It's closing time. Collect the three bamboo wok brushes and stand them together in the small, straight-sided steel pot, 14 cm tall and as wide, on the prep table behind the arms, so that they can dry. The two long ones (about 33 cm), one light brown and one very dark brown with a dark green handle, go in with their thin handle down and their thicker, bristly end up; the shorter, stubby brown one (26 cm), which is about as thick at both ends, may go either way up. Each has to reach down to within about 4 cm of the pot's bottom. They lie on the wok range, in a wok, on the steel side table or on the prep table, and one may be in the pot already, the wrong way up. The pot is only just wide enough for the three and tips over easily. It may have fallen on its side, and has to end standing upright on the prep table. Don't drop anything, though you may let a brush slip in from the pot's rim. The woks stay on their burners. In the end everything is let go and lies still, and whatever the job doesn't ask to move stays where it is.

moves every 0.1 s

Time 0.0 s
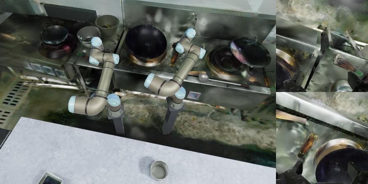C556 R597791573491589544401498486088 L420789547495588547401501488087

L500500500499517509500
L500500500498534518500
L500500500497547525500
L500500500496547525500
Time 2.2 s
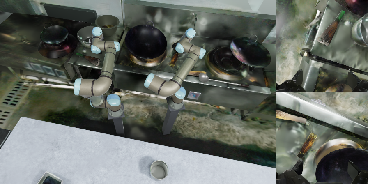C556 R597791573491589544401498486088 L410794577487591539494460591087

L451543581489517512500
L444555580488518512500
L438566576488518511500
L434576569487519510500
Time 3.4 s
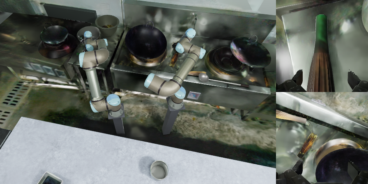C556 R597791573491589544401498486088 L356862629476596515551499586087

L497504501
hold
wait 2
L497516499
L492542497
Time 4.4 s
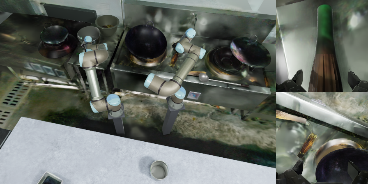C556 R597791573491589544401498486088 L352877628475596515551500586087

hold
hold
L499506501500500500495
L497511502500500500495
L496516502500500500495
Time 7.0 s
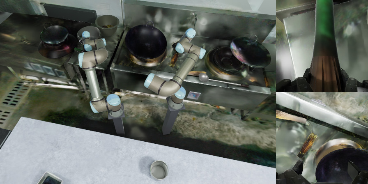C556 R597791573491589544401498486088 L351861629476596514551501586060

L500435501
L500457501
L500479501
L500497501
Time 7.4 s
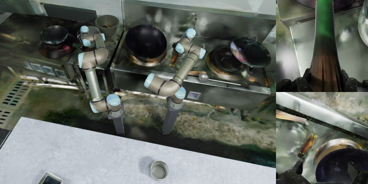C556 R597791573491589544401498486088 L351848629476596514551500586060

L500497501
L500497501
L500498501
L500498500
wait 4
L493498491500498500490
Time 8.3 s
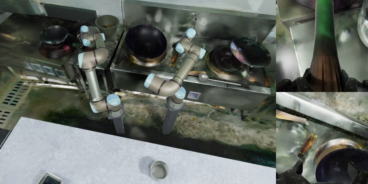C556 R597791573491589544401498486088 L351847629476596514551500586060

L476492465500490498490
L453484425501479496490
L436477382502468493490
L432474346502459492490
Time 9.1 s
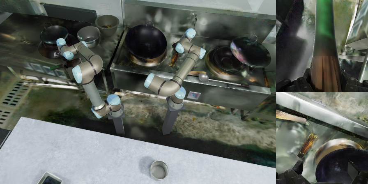C556 R597791573491589544401498486088 L319835550483599502479494597060

L500491366502463494490
L518495354503458494490
L517496369503463494490
L532500385502465495490
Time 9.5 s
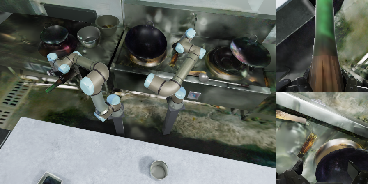C556 R597791573491589544401498486088 L322833504490600499438494578060

L546506387502463494490
L543506399502467495490
L545507422502472496490
L547509433502473496490
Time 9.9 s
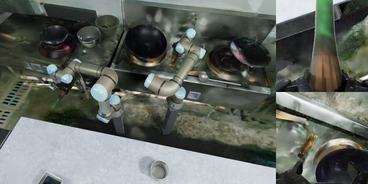C556 R597791573491589544401498486088 L337835469497600499412498547060

L556512423502469496490
L536509457502481497490
L517505482500492499490
L505501496
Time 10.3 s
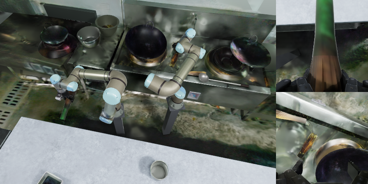C556 R597791573491589544401498486088 L348838453500600500403500526060

hold
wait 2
L498500496500498500490
L494500484499492502490
L488500466498483505490
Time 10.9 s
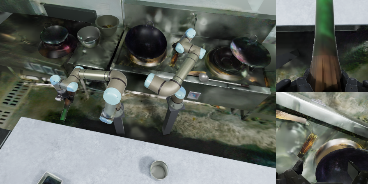C556 R597791573491589544401498486088 L347838450498600499402498520060

L483500446497474509490
L483500426496465511490
L486498408495458514490
L495495391494452515490
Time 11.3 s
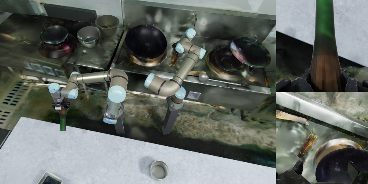C556 R597791573491589544401498486088 L340837423485598491404483477060

L507493378493447518490
L523490366493442519490
L543487361492439522490
L564483359491437523490
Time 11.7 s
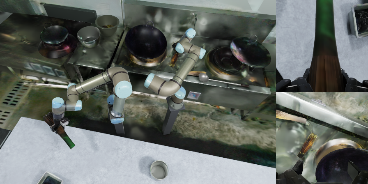C556 R597791573491589544401498486088 L349833374476591467451459423060

L548488411493460515490
L560486415493459515490
L580483412491455518490
L574486422492459516490
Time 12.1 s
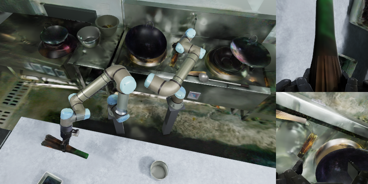C556 R597791573491589544401498486088 L373826339482582445511446416060

L582485434491462515490
L597482437489458517490
L588484445490463515490
L588485459490466514490
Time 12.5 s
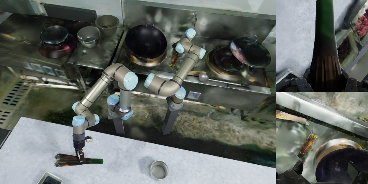C556 R597791573491589544401498486088 L402821318495572431556444438060

L597484466488466514490
L630478462484455519490
L614481478485462516490
L595484488487469513490
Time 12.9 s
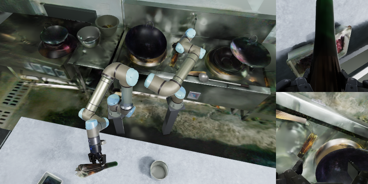C556 R597791573491589544401498486088 L442813306517560422586453483060

L571489496490478509490
L543494499494486505490
L519498500498494502490
L505501500
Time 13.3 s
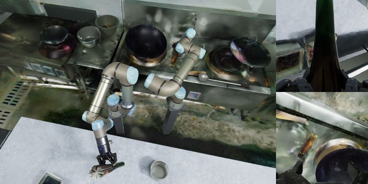C556 R597791573491589544401498486088 L457811305527556422591458500060

L501501499
hold
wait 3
L510499499499497501490
L538497499496490505490
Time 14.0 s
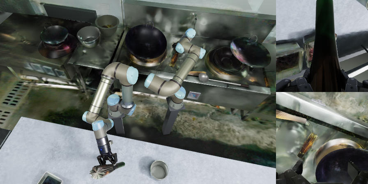C556 R597791573491589544401498486088 L459811304528556422591459503060

L576494502492479509490
L611492508488471512490
L629491518486466513490
L636491530484465513490
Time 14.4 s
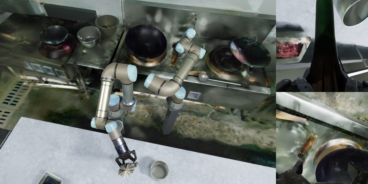C556 R597791573491589544401498486088 L498808307547551428588475540060

L625492538484467512490
L602494539486473509490
L566496528491482506490
L530498514496492502490
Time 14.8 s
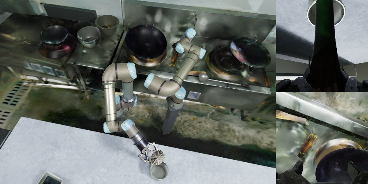C556 R597791573491589544401498486088 L532806318563547437573493568060

L507499503
hold
hold
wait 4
L508502489
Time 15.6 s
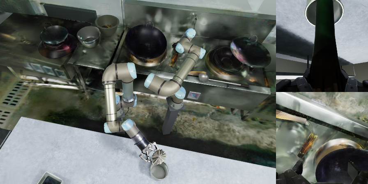C556 R597791573491589544401498486088 L533806318563546438573493568060

L529508466
L550514447
L550516453
L528510476
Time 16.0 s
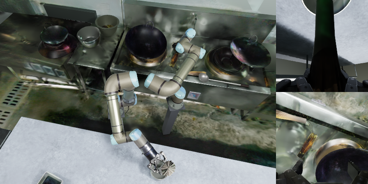C556 R597791573491589544401498486088 L546810303563546438573493568060

L508502494
hold
hold
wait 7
L501512498
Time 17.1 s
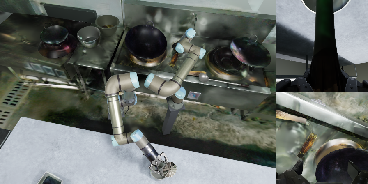C556 R597791573491589544401498486088 L548811302563546438573493568060

L502540495
L502575494
L501596498
L499593504
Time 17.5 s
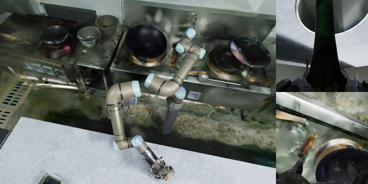C556 R597791573491589544401498486088 L549836300563546437573493568060

L498567507
L499533505
L500510502
L500502501
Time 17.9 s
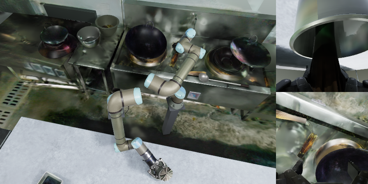C556 R597791573491589544401498486088 L548848302563546438573493568060

L500502501
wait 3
L500502500
L500503500
L500504500
L500503500
L500503500
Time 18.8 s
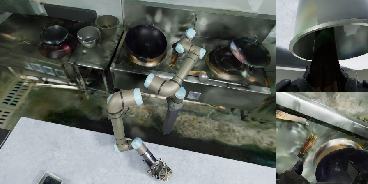C556 R597791573491589544401498486088 L548849302563546438573493568060

L500503500
L500500500
hold
hold
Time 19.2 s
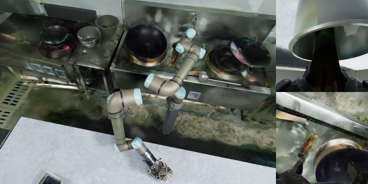C556 R597791573491589544401498486088 L548849302563546438573493568060

hold
L500500500500500500527
L500499500500500500527
L500499500500500500527
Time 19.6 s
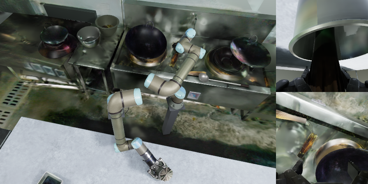C556 R597791573491589544401498486088 L548849302563546438573493568071

L500499500500500500522
L500499500499500500509
hold
hold
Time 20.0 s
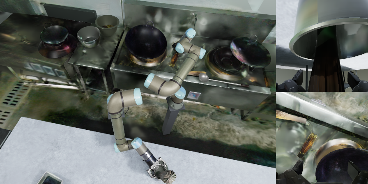C556 R597791573491589544401498486088 L548849302563546437573493568087

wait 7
L496492502
L486471508
L472445517
L462427528
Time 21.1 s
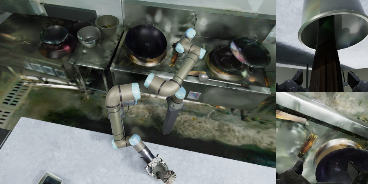C556 R597791573491589544401498486088 L542837306563546438573493568087

L461428536
L467440537
L478461527
L489482513
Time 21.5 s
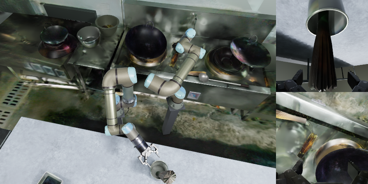C556 R597791573491589544401498486088 L532818318563546438573493568087

L497495503
hold
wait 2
L491496495500502500500
L467488484500506500500
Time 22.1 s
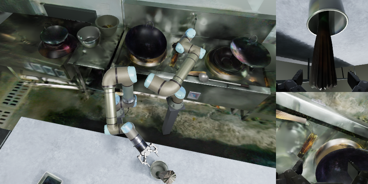C556 R597791573491589544401498486088 L530817317562546437574493567087

L433478471500512500500
L401468464499517500500
L381462466500521500500
L371459474500523500500
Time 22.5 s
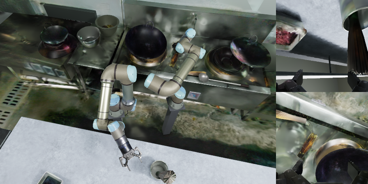C556 R597791573491589544401498486088 L494806307547546425586493550087

L373460486500523500500
L386465497499520500500
L409472504499516500500
L443481505500510500500
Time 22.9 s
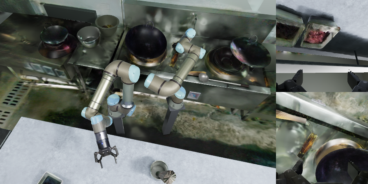C556 R597791573491589544401498486088 L455795307528546416596493528087

L475491503500505500500
L494496500
L499499500
hold
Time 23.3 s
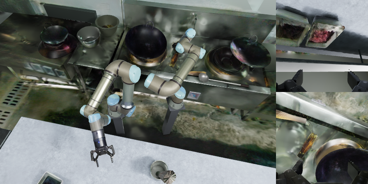C556 R597791573491589544401498486088 L452793307526546415596493525087

hold
R500500500502485492500
R500500500503470485500
R500500500505458479500
R500500500504458480500
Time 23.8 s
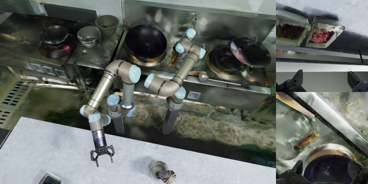C556 R597791573492589544414516452088 L451793307526546415596493525087

R500500500505458480500
R500500500504459480500
R500500500503474487500
R500500500501489494500
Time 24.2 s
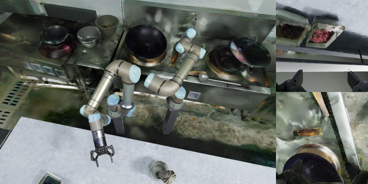C556 R597791573491589544447533422088 L451793307526546415597493525087

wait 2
R501501502
R505505509501496497500
R512512518501492494500
R518520528500486491500
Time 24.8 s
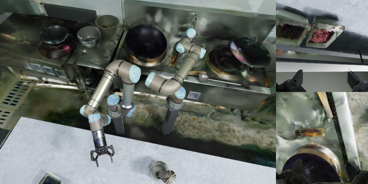C556 R600793577493589544454537419088 L451793307526546415596493525087

R522527535500483488500
R523535542500479486500
R523543547500476484500
R522550551500474482500
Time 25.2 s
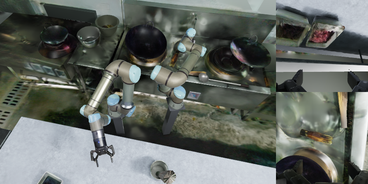C556 R609806592498590543484542411088 L451793307526546415596493525087

R520556552500472480500
R517562551499470479500
R512567549498469479500
R507571545498469479500
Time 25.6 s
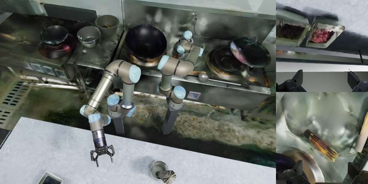C556 R615828611506591542529539412088 L451793307526546415596493525087

R502572539499469479500
R498573534498469479500
R495570527498471480500
R492567521497473481500
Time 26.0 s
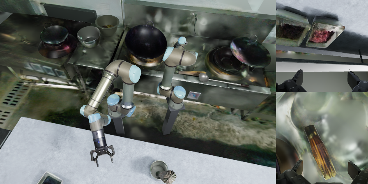C556 R615854623513589543568524430088 L451793307526546415596493525087

R490562515497475482500
R489555510497477484500
R490547506498481486500
R491538503498485489500
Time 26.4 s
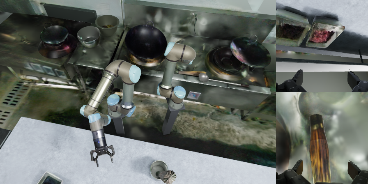C556 R612873627519588544587506451088 L451793307526546415596493525087

R493529501498489492500
R495518500499493495500
R498508499500497498500
R499503500
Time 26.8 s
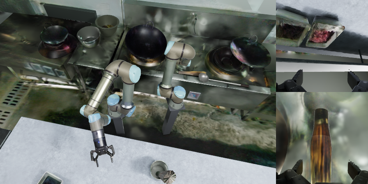C556 R610879627520587545591500459088 L451793307526546415596493525087

hold
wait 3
R502514511
R505542529498500500500
R506555536
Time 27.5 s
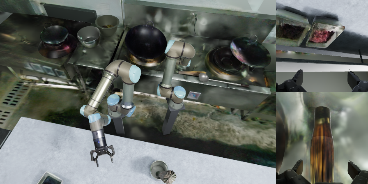C556 R612887633520588544591500458088 L451793307526546415596493525087

R503537522
R500511506
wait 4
R501504503
R503510506499500501500
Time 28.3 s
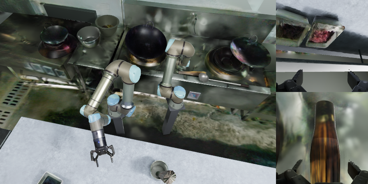C556 R612894637520588543591500459088 L451793307526546415596493525087

R504515508
R505516507
R505516507
R504514507
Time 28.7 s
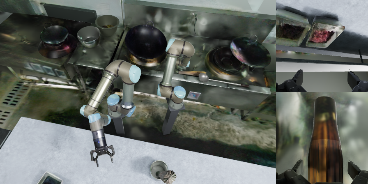C556 R614899640519588542591500459088 L451793307526546415596493525087

R502509504500500500460
R501504501500500500460
R501501500500500500460
R501502499500500500460
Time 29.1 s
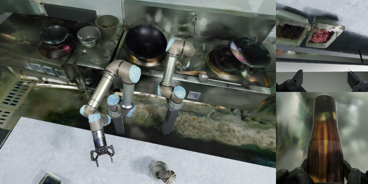C556 R614900640519588543591500459067 L451793307526546415596493525087

R501502499499500500460
R501502499500500500460
R501502499499500500460
R500502499
